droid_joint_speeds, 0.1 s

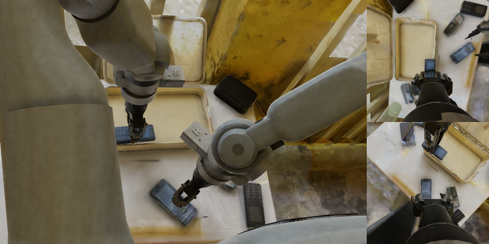R joints -149 -77 80 118 145 -16 48, 291 4 65, 11 9 -99, 66 -75 0, 80. L joints 133 82 -50 -92 -89 25 24, 452 122 70, 0 0 -100, -100 -8 0, 47. Camera 5 206 861, 50 -23 -83, -13 -97 19

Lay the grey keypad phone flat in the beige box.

[-0.25, 0.05, 0.20, -0.06, -0.04, -0.08, 0.20, 0.22, 0.13, -0.10, -0.19, 0.15, 0.17, 0.14, 0.10, 0.66]
